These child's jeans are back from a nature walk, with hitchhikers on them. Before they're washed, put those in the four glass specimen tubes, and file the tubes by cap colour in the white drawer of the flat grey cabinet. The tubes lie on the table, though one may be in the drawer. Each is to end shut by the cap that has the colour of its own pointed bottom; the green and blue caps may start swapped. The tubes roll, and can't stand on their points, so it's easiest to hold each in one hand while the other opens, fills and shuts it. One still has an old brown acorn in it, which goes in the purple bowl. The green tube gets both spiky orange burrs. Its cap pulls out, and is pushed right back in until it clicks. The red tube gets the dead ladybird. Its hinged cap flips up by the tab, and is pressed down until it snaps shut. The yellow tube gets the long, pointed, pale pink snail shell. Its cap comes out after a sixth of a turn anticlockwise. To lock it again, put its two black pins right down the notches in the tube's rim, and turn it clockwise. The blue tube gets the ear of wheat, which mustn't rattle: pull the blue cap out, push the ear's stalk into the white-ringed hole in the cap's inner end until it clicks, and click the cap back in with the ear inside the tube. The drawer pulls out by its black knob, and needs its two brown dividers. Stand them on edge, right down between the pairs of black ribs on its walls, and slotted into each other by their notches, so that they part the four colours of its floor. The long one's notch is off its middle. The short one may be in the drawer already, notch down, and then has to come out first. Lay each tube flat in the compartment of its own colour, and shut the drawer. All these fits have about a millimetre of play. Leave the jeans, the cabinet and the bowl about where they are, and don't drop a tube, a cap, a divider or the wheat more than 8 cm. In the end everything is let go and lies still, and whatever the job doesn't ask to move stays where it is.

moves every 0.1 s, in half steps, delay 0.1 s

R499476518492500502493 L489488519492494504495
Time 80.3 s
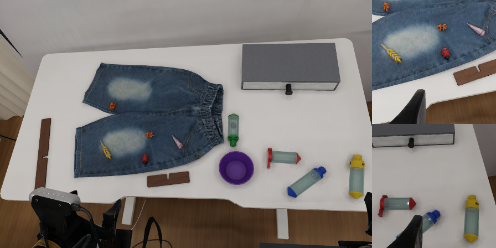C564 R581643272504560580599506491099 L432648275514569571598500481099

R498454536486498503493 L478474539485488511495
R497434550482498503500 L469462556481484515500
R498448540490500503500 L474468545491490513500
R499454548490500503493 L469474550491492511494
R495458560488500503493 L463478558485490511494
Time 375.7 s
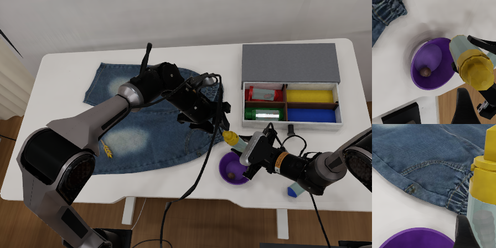C564 R512690320432549554554484582035 L500668322548586485587451492041

hold
R517496523504504494490
R535490548509510489490
R548484570513514483490
R535482558513510489490
R539484560513510485490
R547484566513512483490
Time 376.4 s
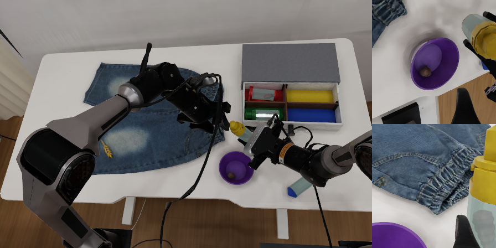C564 R518689328439551560557475579035 L500668322548586485587451492041

R558484577513516477490
R543486558509512484490
R547486556509512484490
R553484561509512480490
R564482571511514475490
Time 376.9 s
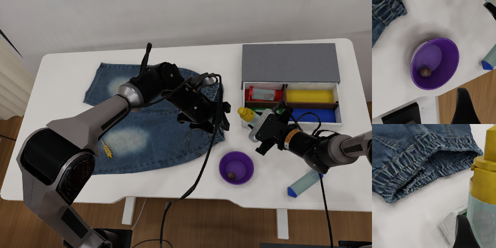C564 R527688339450555567557463573035 L500668322548586485587451492041

R549484556507512482490
R553486551505510482490
R559486555505510480490
R571482564505512474490
R553484549505510480490
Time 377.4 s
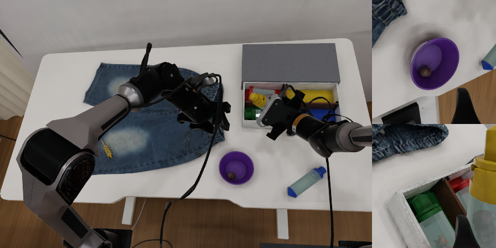C564 R539686351465560572554450568035 L500668322548586485587451492041

R556484545501508480490
R565484547499508478490
R577482554499510474490
R554484539501506480490
R556484537497508480490
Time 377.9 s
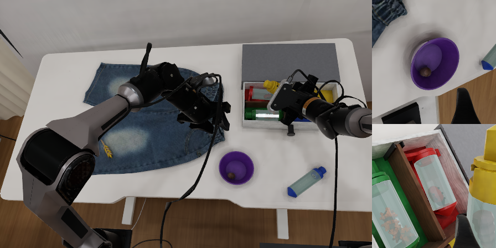C564 R550685358477566572548444567035 L500668322548586485587451492041

R566484539491510482490
R582482546489514481490
R562486533491512486490
R562490529487514489490
R569494526481518489490
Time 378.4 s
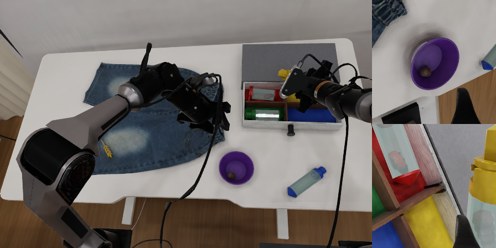C564 R562683365489572568546443568035 L500668322548586485587451492041

R580496530478522491490
R583502524471516487490
R579506516465508484490
R564510507461498482490
R552512499461488480490
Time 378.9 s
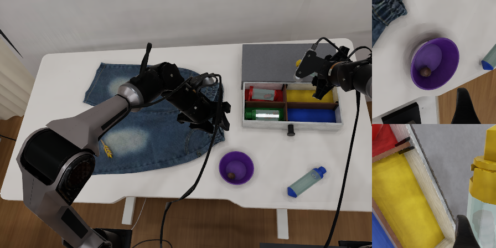C564 R577682370503584554545451574035 L500668322548586485587451492041

R536518494461482484490
R523520489461478488490
R507524486462476492490
R499526484462474494490
R485530483462472496490
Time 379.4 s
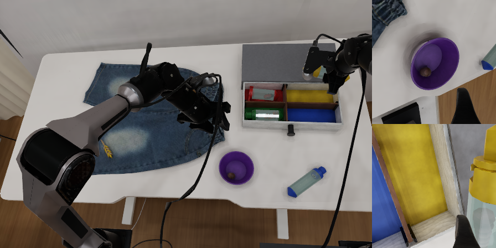C564 R581686369505595530526470592035 L500668322548586485587451492041

R477532479464470498490
R475536481472476501490
R477538485480484503490
R480536491488490503490
R482530495492494502490
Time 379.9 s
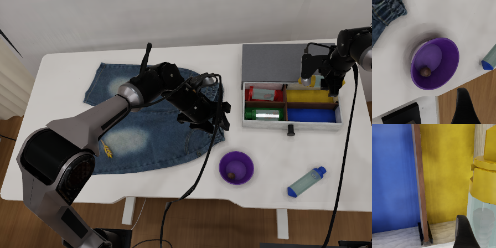C564 R579693366503599516514484598035 L500668322548586485587451492041

R486524497494496502490
R486518499494496502490
R486516501496496502490
R486518499496496502490
R486518499494496502490
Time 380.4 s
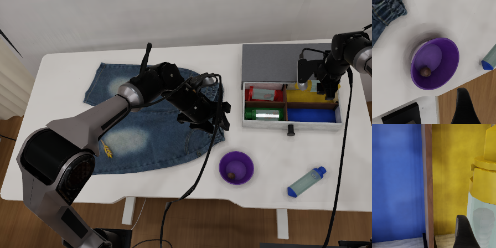C564 R577697366503599513511487599035 L500668322548586485587451492041

R488514499496498502490
R490508499
R492502498
R494502496
R494502496
R494502496
R494502496
